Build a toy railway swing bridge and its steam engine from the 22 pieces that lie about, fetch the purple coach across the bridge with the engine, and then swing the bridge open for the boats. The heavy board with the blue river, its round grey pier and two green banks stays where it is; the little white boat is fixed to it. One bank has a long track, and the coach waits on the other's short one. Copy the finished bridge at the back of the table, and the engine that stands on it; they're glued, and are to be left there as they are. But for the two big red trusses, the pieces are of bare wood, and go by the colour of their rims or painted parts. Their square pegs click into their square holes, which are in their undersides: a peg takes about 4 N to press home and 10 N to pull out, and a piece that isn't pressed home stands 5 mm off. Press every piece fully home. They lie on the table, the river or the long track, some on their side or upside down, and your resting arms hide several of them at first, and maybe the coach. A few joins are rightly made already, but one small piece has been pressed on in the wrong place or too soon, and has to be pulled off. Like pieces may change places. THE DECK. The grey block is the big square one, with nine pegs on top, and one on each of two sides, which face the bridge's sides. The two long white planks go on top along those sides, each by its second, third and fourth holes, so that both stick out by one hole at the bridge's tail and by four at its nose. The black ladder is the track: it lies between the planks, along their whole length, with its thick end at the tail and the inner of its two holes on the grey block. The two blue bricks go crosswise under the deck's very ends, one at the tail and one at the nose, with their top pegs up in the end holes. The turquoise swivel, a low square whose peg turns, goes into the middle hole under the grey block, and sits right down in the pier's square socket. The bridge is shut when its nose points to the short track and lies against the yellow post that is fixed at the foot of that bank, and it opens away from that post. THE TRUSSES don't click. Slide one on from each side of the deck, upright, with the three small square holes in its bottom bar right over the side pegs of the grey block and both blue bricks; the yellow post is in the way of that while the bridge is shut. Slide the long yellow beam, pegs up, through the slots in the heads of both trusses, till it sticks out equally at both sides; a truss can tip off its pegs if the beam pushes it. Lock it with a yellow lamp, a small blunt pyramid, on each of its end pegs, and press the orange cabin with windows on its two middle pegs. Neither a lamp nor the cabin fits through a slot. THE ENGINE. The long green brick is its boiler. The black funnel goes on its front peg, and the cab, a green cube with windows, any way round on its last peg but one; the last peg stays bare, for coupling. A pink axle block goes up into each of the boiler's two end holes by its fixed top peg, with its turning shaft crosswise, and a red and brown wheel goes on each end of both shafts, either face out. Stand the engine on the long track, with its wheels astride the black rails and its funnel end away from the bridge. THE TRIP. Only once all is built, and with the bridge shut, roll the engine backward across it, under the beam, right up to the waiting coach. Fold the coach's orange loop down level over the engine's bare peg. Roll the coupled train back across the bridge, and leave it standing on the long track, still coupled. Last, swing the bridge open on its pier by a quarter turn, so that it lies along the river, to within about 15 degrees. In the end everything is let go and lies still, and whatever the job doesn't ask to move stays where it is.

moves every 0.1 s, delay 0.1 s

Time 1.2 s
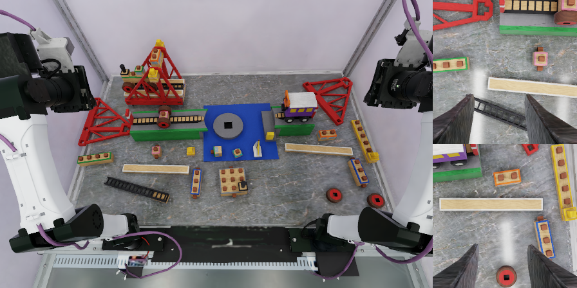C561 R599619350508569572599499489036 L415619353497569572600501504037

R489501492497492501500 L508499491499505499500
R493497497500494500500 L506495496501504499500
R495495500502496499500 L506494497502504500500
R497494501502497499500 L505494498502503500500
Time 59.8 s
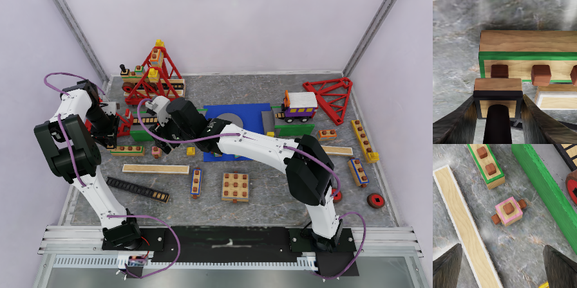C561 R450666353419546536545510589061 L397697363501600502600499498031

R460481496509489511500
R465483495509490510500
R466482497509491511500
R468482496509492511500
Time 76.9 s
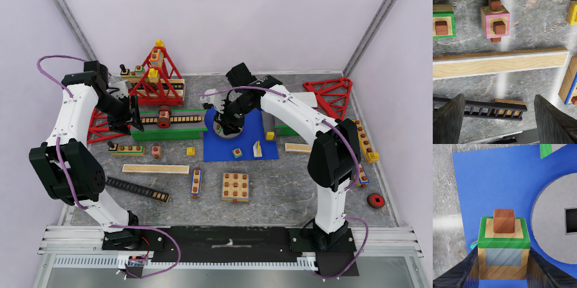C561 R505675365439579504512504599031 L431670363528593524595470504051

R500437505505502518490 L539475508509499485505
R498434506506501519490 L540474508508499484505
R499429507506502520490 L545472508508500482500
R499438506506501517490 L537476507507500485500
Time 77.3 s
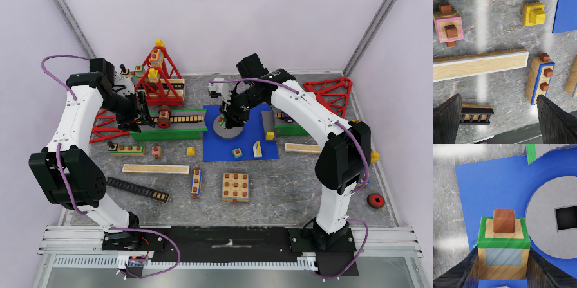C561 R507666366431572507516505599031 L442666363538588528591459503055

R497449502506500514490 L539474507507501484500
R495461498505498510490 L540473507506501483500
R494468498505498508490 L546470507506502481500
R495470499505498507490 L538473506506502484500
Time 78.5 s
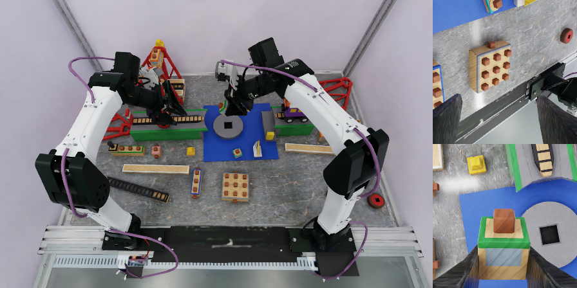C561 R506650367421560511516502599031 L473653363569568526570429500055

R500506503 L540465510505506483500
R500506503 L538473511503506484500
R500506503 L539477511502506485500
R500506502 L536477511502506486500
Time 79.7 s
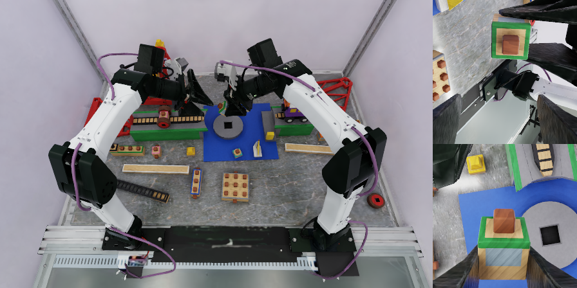C561 R506652367421561511516503599031 L494644365582553520555416496055

L511502509503501497500
L509502509503501498500
L507501509503501498500
L505500509503501498500
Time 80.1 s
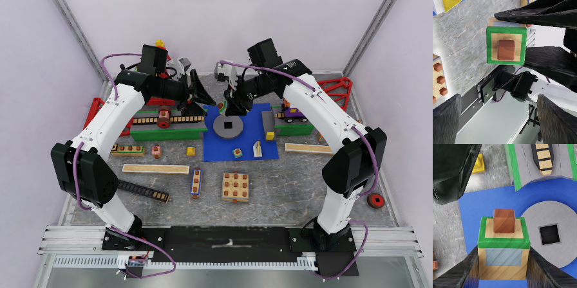C561 R506652368422561511516503599031 L496645365583552520554416495055

L505500509503501498500
L505499508504501498500
L505498507503501498500
L504497504503501498500
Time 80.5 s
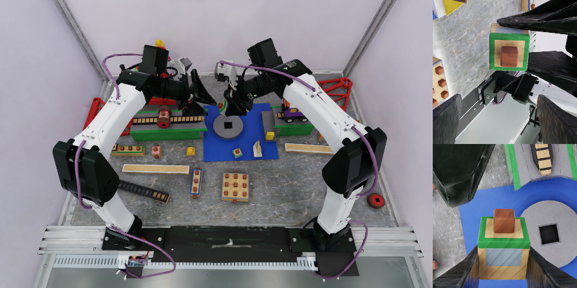C561 R506652368422561511517503599031 L496646367583552520554416495055

L502496502
L501496500
L500497499
L500498499
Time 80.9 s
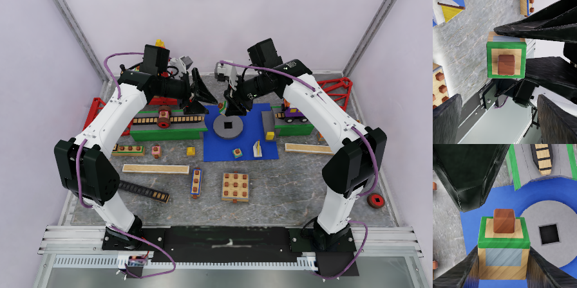C561 R506652368422561512517503599031 L497646368584550521553415493055

L500498498
L500498499
hold
hold
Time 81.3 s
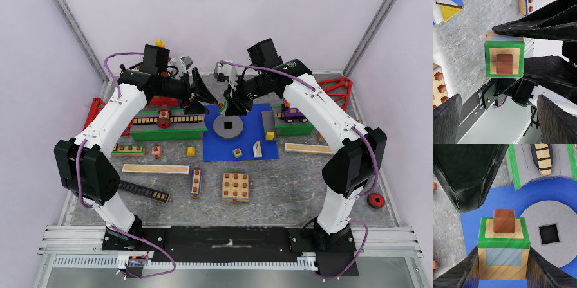C561 R506652368422561512517503599031 L497645368584550521552415492055

L507502501
L514505502499501501500
L519507504
L519510506
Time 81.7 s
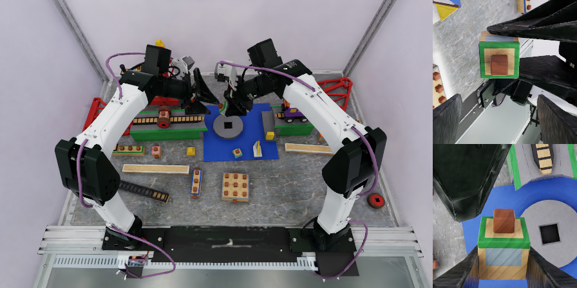C561 R506652368422561511517503599031 L499646367585550519552415492055

L513507508
L509504509502497501500
L507503510503497502500
L508505509503497502500
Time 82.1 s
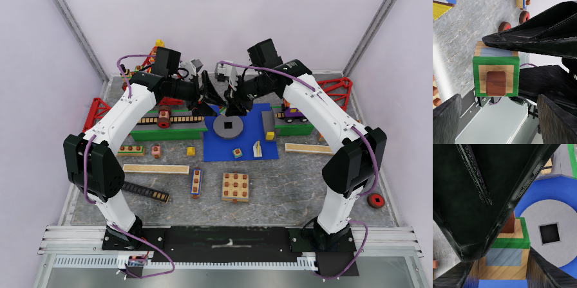C561 R506652368422561512517503599031 L504648367585550516551414493055

L507505508502497502500
R498498498 L508506508502497502500
R498497498 L509508507501498502500
R497498498 L511509507502498502500
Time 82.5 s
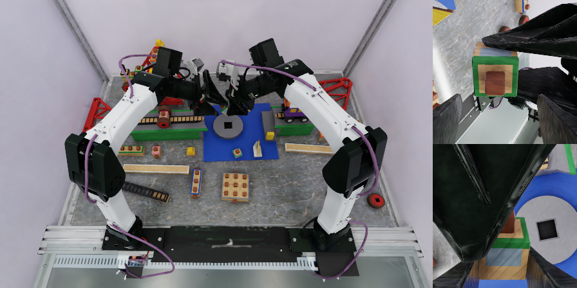C561 R508653369422562513518503598031 L505648368585549517551414493055

R496497497 L510508506502498502500
R495497497 L509507506502498502500
R494496496501497502490 L508507505502498503500
R494496496501497502490 L507507505502499502500
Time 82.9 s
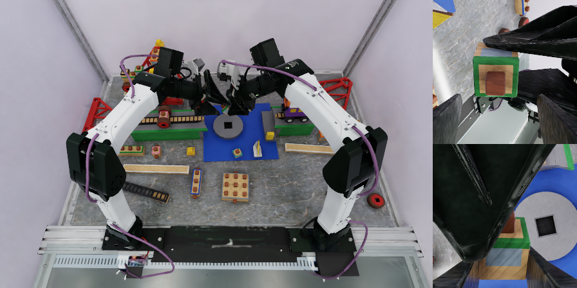C561 R508653369423563513519503598031 L505649369585549518551414493055

R494496496501497502490 L507507505502499502500
R494496497501497502490 L507507504502499502500
R494496497501497502490 L507507504501499502500
R494496497501498502490 L507507504501499502500
R495496497 L507506504
R495496498 L507506503
R495496499 L507505503
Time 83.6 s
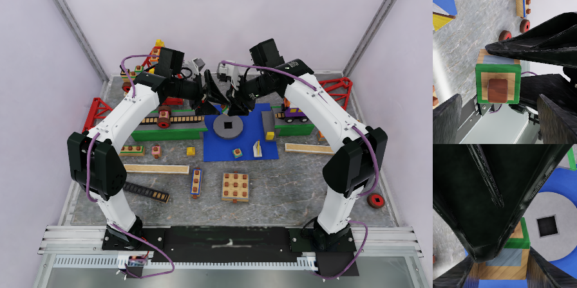C561 R508653369423563513519503598031 L506649369585550519551415493055

R495496499 L507506503
R495496499 L508506503
R495496498 L508506503501499502462
R495495498 L507506503501499502462
R496496499 L505506503501499502472
R499497500 L502501503501499501487
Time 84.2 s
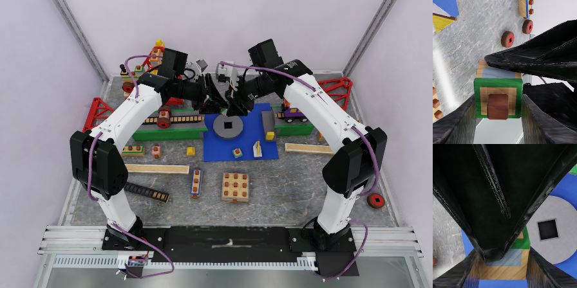C561 R507653368423562512517502598031 L507651369584551518552415493031

R499497501 L502501503501499501487
R499497501 L502501503501499501487
R499497500 L502501503
R499497500 L502501503
R499497500 L502501503
R499497500 L502501503
R499497501 L502501503
R499497501 L502501503
R499497500 L502501503
R499497500 L502501503
R500499501500500500508 L502501503
R501501500 L502501503
R501501500500501500515 L501501503
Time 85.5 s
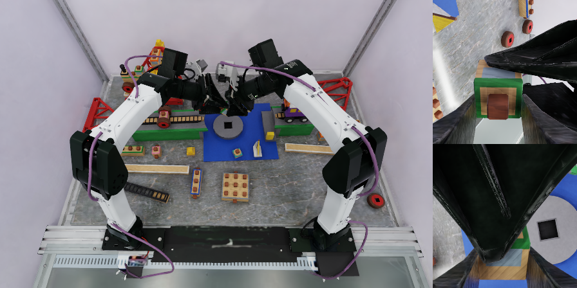C561 R507653368423562512517502598031 L507651369584551518552415493031

R501501500500501500515 L502501503
R502502501500501499511 L501501503
R510505504499504497500 L496498505
R515506506498505496500 L494496505
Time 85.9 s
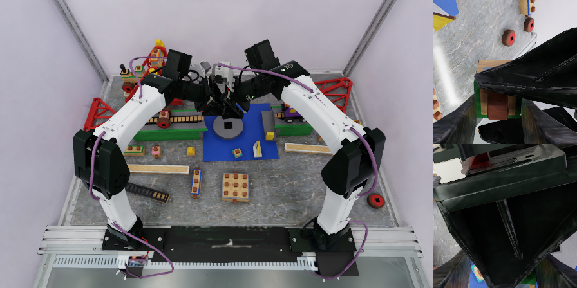C561 R503652367420559510513501599045 L510652369584551517553416493031

R514506505498505496500 L495496504
R513506504498504496500 L495496504
R518501502498504496500 L495496503
R521495499499503496500 L496496502
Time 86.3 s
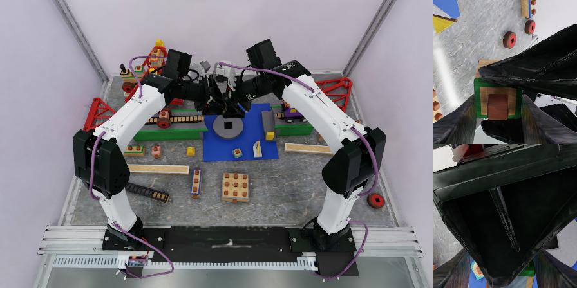C561 R505652368421560511515502599045 L509652369584552518553416493031

R531482495500501497500 L498497500
R539469493 L499497498
R530471494 L500498498
R516476495503497501500 L500498498
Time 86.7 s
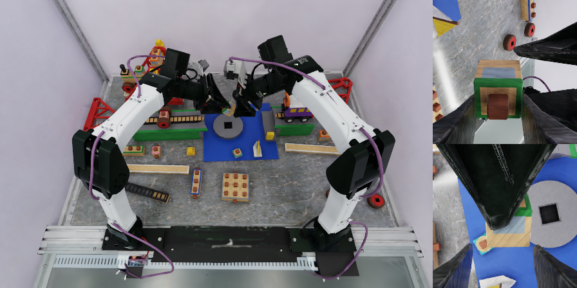C561 R515649368424563513520504598045 L508651370584551519553416493031

R502488492501495501500 L500498498
R495495493500495501500 L500498498
R494496496501495502500 L500498498
R493496497501496502500 L500498498
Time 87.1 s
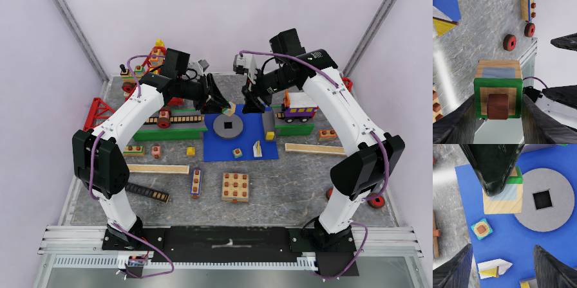C561 R520646367424564514521503598045 L508651370584551519553416493031

R493496498501496502500 L500499498
R494497499501497501500 L500499498
R496499500 L500499498
R498504501 L500499498
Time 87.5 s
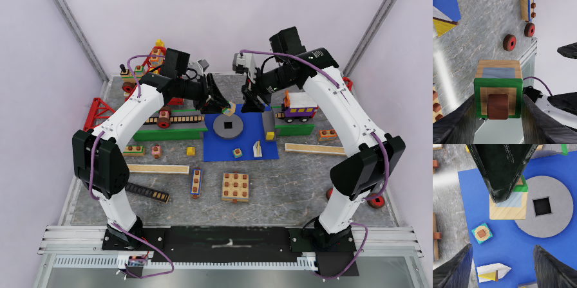C561 R518643366423562513518501598045 L508651370584551519553416493031

R499506501 L500499498
R500507502 L500499498
R500506502 L500499498
R500505502 L500499498
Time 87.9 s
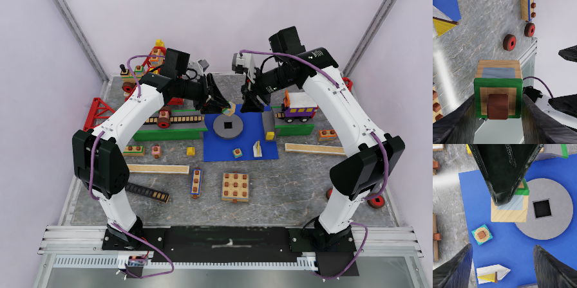C561 R518643366422562513517501599045 L508651370584551519553416493031

R500503501
hold
hold
hold
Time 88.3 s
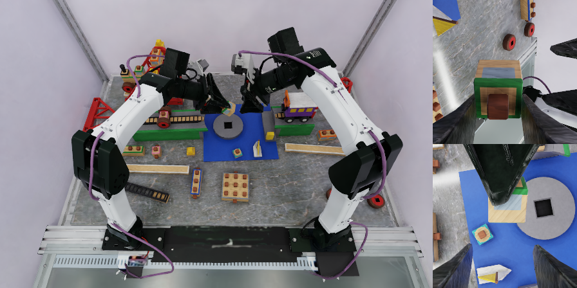C561 R518644366423562512517502599045 L508651370584551519553416493031

hold
hold
L486506499502498503490
L472512500505495507490
L459517500506492511490
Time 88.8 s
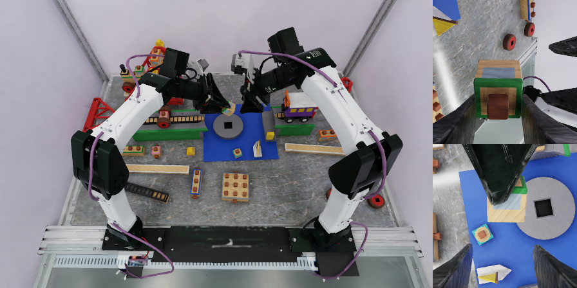C561 R518644366423562512517502599045 L507651370584551520554416491031

L452523501507490514490
L451528502506490516490
L452534502505491517490
L451536502504491518490
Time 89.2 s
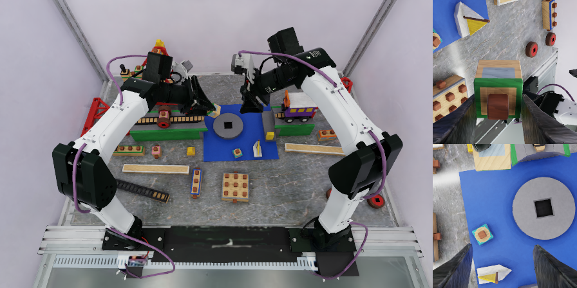C561 R518644366423562512517502599045 L495652368577556530561422489031

L450537501503492519490
L450536500503492519490
L449534499503493519490
L448535498502493520490
